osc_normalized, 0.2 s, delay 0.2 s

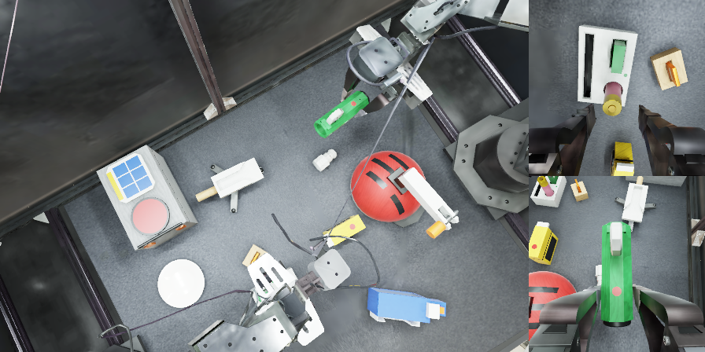R 245 -192 186, -7 61 -79, 99 12 0, 31. L 32 69 90, 1 -11 -99, 100 10 -1, 42. Camera 131 52 753, 15 -8 -99, -51 -86 0

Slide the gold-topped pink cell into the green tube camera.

[0.000, 0.000, 0.000, 0.000, 0.000, 0.000, 1.00, -0.003, 0.001, 0.001, 0.000, 0.000, 0.000, -0.58]
